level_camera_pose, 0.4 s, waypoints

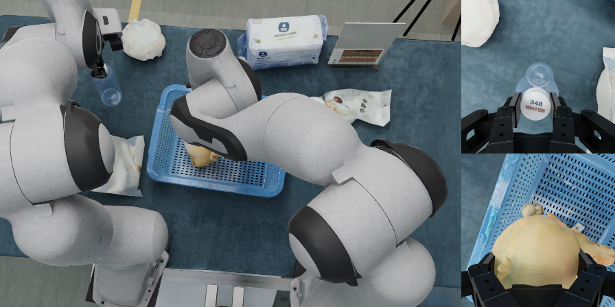R -42 1121 448, -1 100 0, 27 0 -96, 74. L -326 1112 561, -1 100 -1, 26 -1 -97, 30. Camera 1288, 0 96 29, 100 0 0
R490780362499600500527500404074 L419778390499600499526499403030

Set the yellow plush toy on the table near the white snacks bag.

R495758361501600500528500404034 L419778389500600500526500403000
